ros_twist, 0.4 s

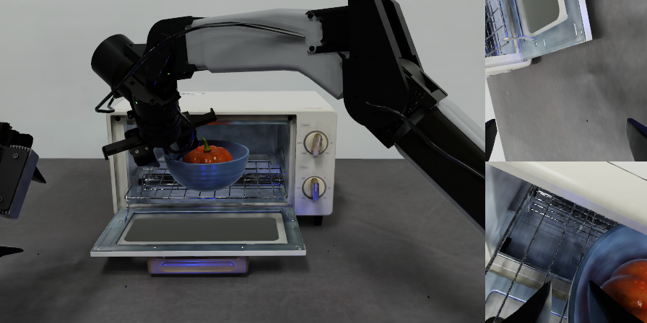R 398 138 128, 72 5 -69, 30 -92 25, 21. L 213 282 115, 76 -28 -59, -55 20 -81, 82. Camera -343 30 339, 96 -2 -28, -2 -100 0

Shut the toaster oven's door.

right_twist: {linear: {x: -0.118, y: -0.030, z: 0.101}, angular: {x: 0.00, y: 0.00, z: 0.00}}
right_gripper: {position: 0.023}
left_twist: {linear: {x: 0.000, y: 0.000, z: 0.000}, angular: {x: 0.00, y: 0.00, z: 0.00}}
left_gripper: {position: 0.083}
